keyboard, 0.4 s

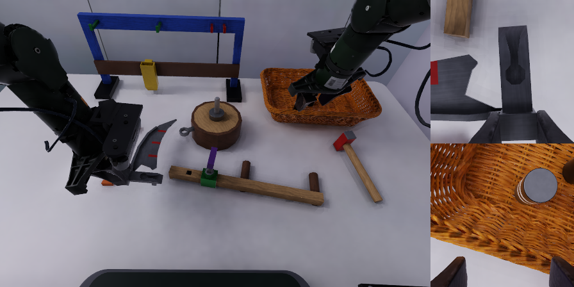R 232 334 422, -4 96 27, 95 -5 31, 55. L -156 356 235, 29 95 -6, 0 -6 -100, 24. Camera 439, 2 76 65, 100 -3 0

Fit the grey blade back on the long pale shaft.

R> a15 f10 s42 k4 q14 l2 L> a7 f5 s7 q2 j1 x24
